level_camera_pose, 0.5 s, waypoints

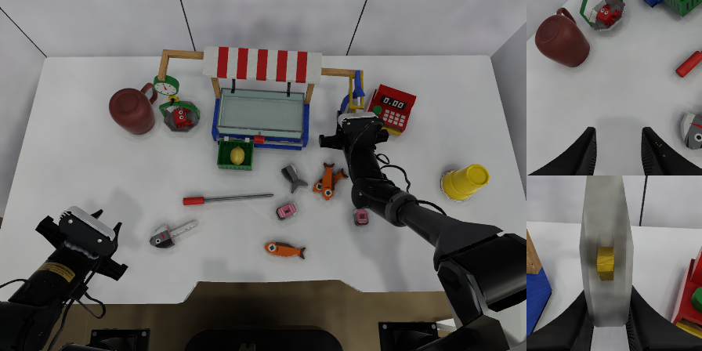R 188 683 365, -8 36 93, 100 -1 9, 20. L -274 588 105, 9 70 70, 76 41 -50, 31. Camera 757, 0 95 31, 100 0 0
R547671341492536593600499509020 L432647276509570570576541450031

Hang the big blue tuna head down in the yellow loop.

R547671339461537585591498542014 L432647276509570570576541450032
